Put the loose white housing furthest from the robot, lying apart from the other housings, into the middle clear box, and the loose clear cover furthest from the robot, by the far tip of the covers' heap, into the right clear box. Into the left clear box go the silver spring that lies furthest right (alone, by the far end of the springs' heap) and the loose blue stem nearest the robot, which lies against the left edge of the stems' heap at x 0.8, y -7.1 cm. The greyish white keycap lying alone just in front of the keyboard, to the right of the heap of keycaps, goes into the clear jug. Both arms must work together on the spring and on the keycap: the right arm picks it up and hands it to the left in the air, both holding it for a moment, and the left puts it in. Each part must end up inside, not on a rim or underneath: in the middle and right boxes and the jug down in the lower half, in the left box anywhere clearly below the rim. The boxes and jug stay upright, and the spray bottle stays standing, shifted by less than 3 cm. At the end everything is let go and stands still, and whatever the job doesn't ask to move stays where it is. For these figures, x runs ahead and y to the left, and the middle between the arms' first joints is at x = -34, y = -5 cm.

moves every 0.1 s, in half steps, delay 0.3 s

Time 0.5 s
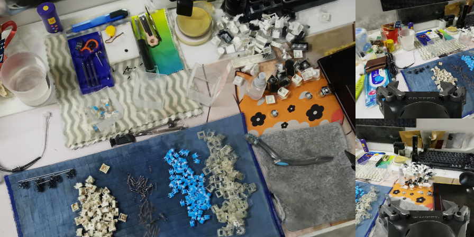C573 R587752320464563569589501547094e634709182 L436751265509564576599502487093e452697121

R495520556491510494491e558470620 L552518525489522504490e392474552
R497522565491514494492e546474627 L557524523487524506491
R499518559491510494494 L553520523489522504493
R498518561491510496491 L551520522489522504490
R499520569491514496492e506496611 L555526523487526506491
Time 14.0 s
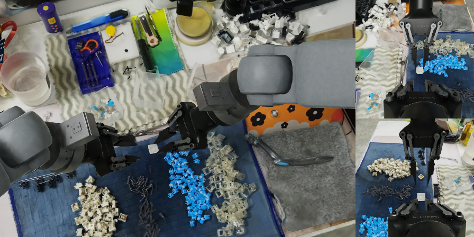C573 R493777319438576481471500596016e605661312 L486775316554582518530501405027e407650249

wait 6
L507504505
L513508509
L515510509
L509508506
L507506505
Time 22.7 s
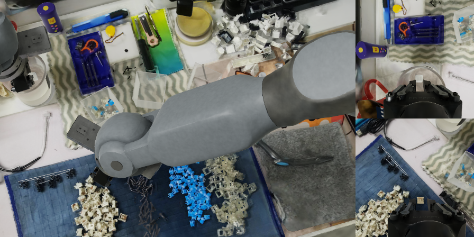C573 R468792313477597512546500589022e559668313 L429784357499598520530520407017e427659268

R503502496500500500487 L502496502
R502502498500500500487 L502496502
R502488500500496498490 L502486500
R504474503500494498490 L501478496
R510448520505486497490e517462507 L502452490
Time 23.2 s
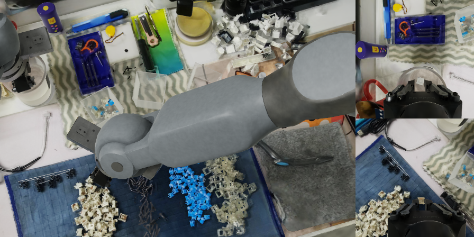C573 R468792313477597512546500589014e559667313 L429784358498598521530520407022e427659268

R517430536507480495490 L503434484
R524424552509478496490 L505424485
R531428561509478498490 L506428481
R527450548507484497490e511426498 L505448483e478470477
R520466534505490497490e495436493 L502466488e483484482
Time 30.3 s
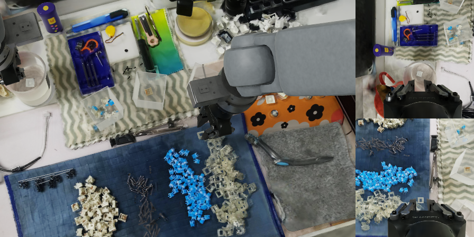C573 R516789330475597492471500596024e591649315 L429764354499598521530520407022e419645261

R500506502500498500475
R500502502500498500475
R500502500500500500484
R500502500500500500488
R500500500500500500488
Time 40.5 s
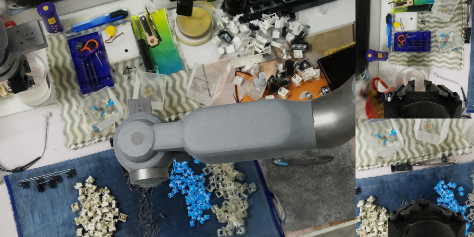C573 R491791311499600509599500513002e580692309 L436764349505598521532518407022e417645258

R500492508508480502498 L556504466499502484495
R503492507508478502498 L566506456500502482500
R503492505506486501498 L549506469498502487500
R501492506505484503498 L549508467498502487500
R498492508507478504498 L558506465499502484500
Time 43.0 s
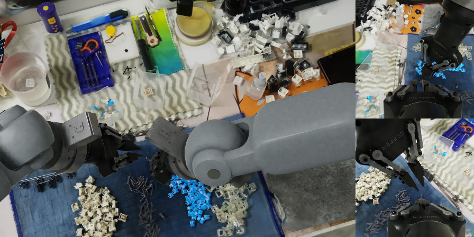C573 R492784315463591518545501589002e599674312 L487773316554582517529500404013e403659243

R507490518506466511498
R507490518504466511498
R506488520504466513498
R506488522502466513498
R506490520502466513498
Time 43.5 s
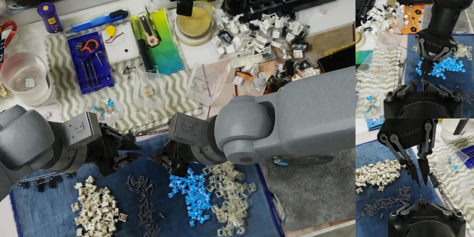C573 R492782315448585506512501599002e604664312 L487773316554582517529500404013e403659243

R504490523502468513498
R504492519500468510498
R502492519500476508498
R500492518501484506498e498508500
R500496512502492502498e502508498
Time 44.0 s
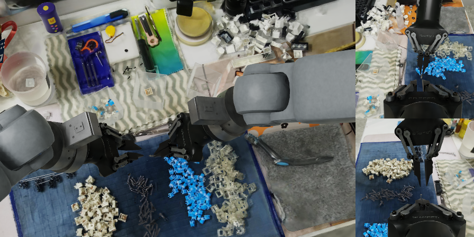C573 R493780317440579487480501598002e605661312 L487773316554582517529500404013e403659243

R496496509
R497496505
R497496505
R497496504
R499498504
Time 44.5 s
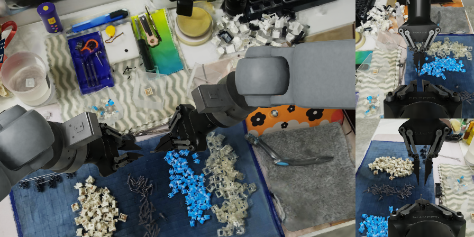C573 R493779318439577480469500595002e604662313 L487773316554582517529500404013e403659243

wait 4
L507508504
L513514505
L515514505
L509508506
L507508505
L507508505
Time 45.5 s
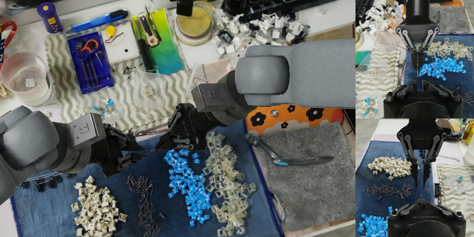C573 R493779319439577481470500595002e604662312 L489775316554582517529500404013e403660244

L509508506
L509508508
L507506505
L503504505500498500487
L499500504500498500487
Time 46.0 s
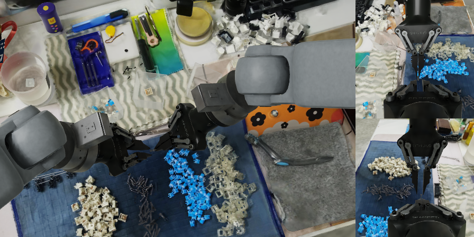C573 R493779319439577481470500595002e604662312 L491777317555582517529500404013e405662246

L498500502500500500493
hold
hold
hold
hold
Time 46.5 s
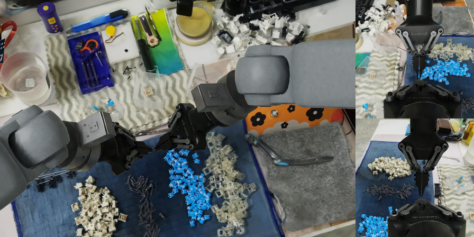C573 R493779319439577481469500595002e604662312 L492777318555582517529500404002e405662247

hold
hold
hold
R500500500500500500514
R500500500500500500511
R500500500500500500508
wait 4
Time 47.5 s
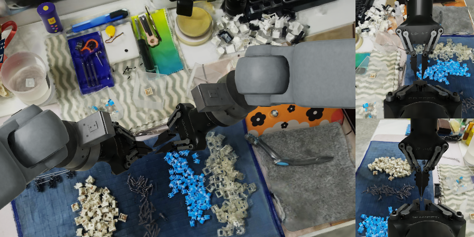C573 R493779319439577481469500595012e604662312 L492777318555582517529500404002e405662247

R508498502 L496500497
R516496503 L493498496
R531486486500500500505 L484494497500500502498
R543478466500500500505 L478490496499500504498
R543474447498500502514 L475488501500498508498
R537474436498500502511e562492474 L478486506500496510498
R534474431500498500508e563496472 L482482509502498511498
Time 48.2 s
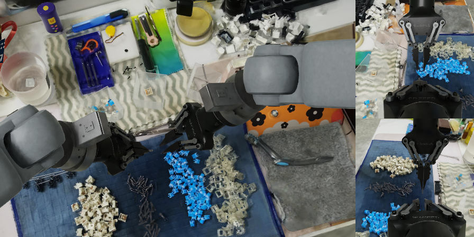C573 R498777318439577481470499595014e608660311 L490777317554583517530500404002e405661246

R520478451 L488488508501498506498
R515478454498500502511 L490490508501498506498
R519478457500500502510 L488490508500498510498
R523480454500498500507 L492486511502498511498
R518486461 L496488507503500507498
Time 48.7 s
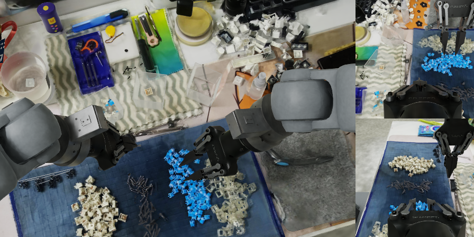C573 R507772306439577481470500595027e621658305 L484774319547586519532503405002e404657245

R512486470e528502483 L495492503501500504498
R511490476e524506484 L495494503
R506490479498500502505 L497496504499500504498
R506494481498500502505 L500496502
R505496485 L500496502
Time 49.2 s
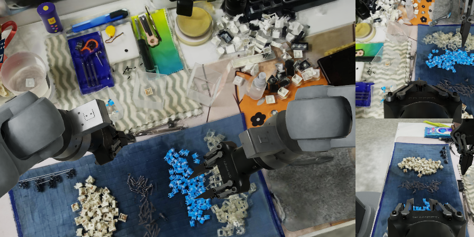C573 R511768298439577481470499595035e628656301 L482772321541589520533506406002e405655246

R507496485 L498496502502500502498e507482507
R507494487 L497496504e508478510
R505494487 L500496502500500502498
R504496489
R502498492
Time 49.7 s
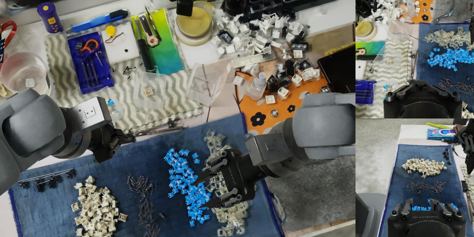C573 R513767294438576480470500595039e631657299 L481771322538590520533507406002e406653247

hold
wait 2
L487502516501498506498
L473504531502498511498
L460504549503498515498
L450506557503496517498
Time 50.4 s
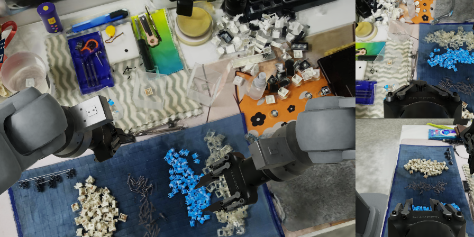C573 R514766293438576481470500595039e632656299 L480771322537591520533507406002e407651249

L449504561503496517498
L463502542502498511498
L468516540502498511498
L466530548504498513498e536504536
L479524535502498509498e531498529
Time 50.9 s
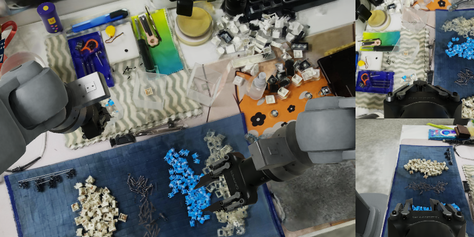C573 R513766293438576481470500595039e632656299 L471772334525594522534513407002e412649254

L492534519
L503550515
L508552510500500502514
L504538509500500502507
L501516506500500500508
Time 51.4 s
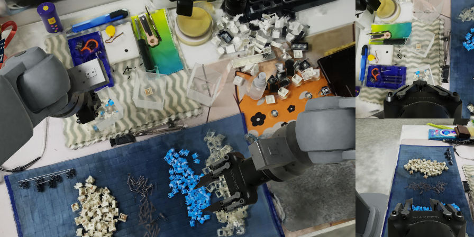C573 R513766293438576481470500595039e632656299 L467778342519595524534517408002e418651260

L500506502
hold
hold
hold
hold
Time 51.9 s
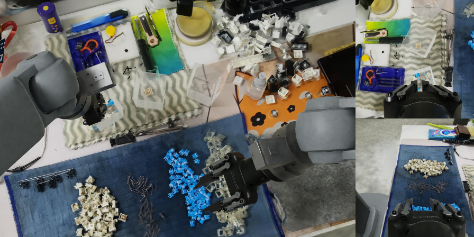C573 R513766293438576481470500595039e632656299 L468784343518595524534517407010e420655263

L497480495
L492460490
L492430470500500500507
L494416448500502500507
L507434436500502498521
L512464437498502500518
L516482442498502500512e488466477
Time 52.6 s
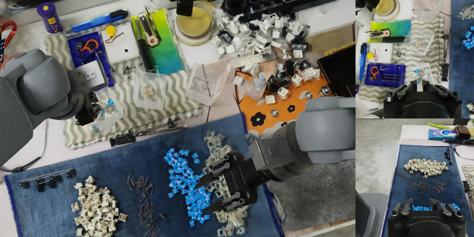C573 R513766293438576481470500595039e632656299 L465775340518595524534517408014e417649259

L512482460e495464485
L507484467
L505490476
L504492480500500500508
L502494482500500500508e508472500
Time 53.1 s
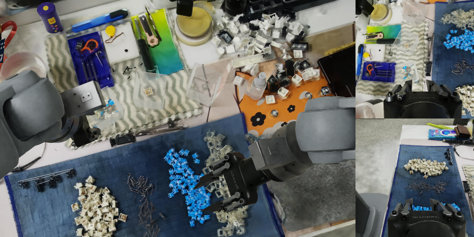C573 R513766293438576481470500595039e632656299 L466766328518595524534517408033e411639251

L503494482498500500506e514466503
L501494486
L503494486
L503494486
L503494486e512472500
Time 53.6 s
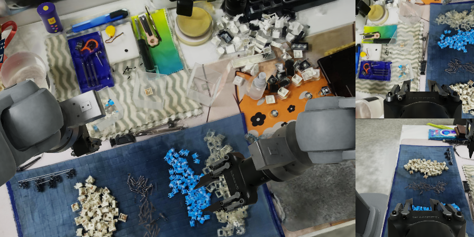C573 R513766293438576481470500595039e632656299 L467764323519595524534516407040e411634249

L502496492e513474505
hold
hold
hold
hold
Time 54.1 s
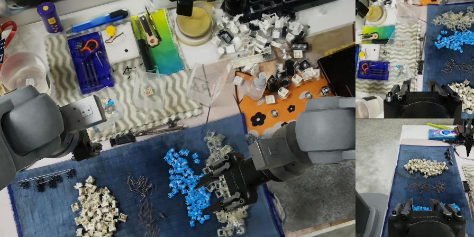C573 R513766293438576481470500595039e632656299 L467763321519595524534516407040e413631249

hold
hold
hold
hold
hold
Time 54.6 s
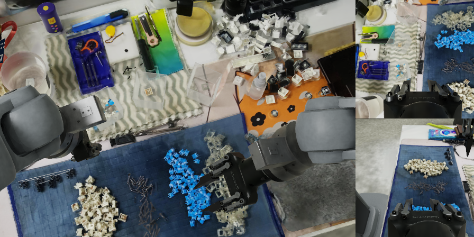C573 R513766293438576481470500595039e632656299 L467763321519595523534516407040e413631249

hold
hold
hold
hold
hold
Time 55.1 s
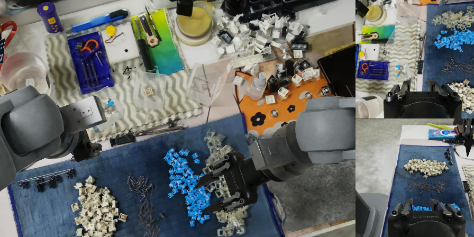C573 R513766293438576481470500595039e632656299 L467763321519595523534516407040e413631249

done
